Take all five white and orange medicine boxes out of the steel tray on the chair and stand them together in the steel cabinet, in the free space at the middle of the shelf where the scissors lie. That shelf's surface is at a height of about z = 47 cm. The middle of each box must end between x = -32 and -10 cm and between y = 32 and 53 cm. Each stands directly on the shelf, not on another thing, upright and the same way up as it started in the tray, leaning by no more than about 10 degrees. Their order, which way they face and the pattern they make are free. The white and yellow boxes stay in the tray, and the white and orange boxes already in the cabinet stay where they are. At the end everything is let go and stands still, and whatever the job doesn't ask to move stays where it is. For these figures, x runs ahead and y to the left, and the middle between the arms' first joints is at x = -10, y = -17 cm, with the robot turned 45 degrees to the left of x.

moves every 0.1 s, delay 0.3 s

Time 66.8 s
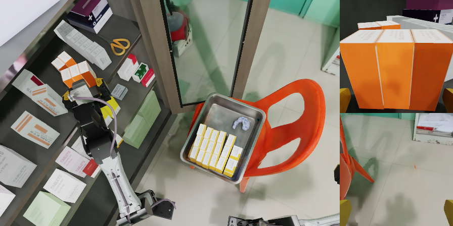C566 R636740294517554583597503478094 L404682361460506591592500540093

L512496482
L511496483
L510497486
L510498487
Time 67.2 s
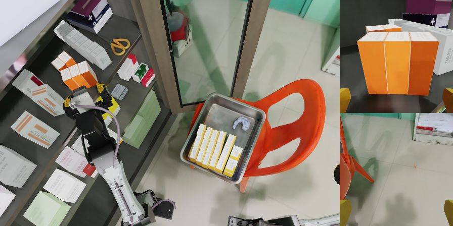C566 R636740294517554583597503478094 L406681355459505591591500541093

L510498487501502501500
L510497488
L510497488
L510497488
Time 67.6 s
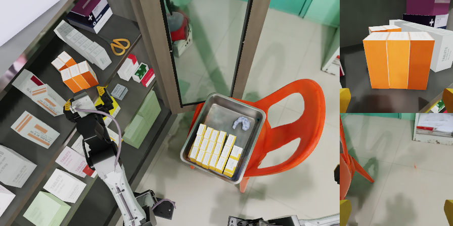C566 R636740294517554583597503478094 L407681352459505591591500541093

L509499490
L508499492
L508500495
L507501495
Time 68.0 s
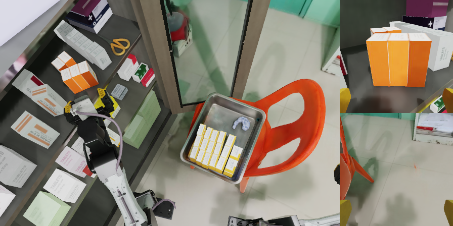C566 R636740294517554583597503478094 L408680350459504591591500541093

L507501495
L507501495
L507501495
L507500495
L507500495
L507500495
L507500495
L507500495
L507500495
L507500495
L507500495
L507500495
L506500496
L504500498
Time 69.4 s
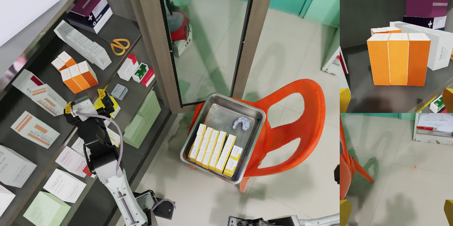C566 R636740294517554583597503478094 L409680350459504591591500541093

L503501500
L502502501
L502502501
L502502501
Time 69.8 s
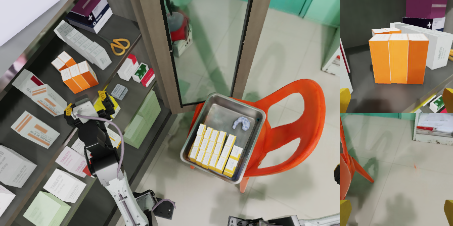C566 R636740294517554583597503478094 L409679348459504591591500541093

L502502501
L502501501
L502501501
L502501501
L502501501
L502501501
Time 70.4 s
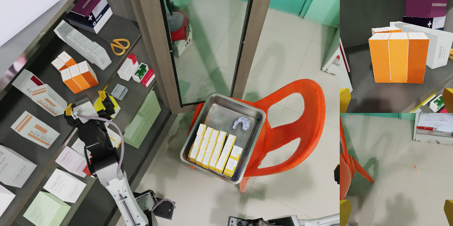C566 R636740294517554583597503478094 L409680348459504591591500541093

L502501501
hold
hold
hold
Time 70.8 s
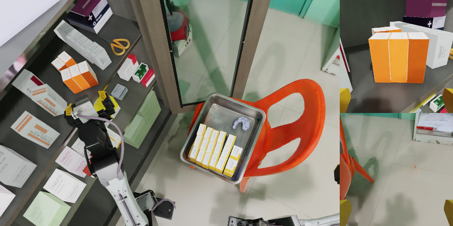C566 R636740294517554583597503478094 L409680348459504591591500541093

hold
hold
hold
hold
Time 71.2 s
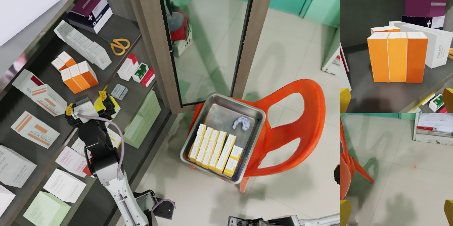C566 R636740294517554583597503478094 L410680348460504591592500540093

done
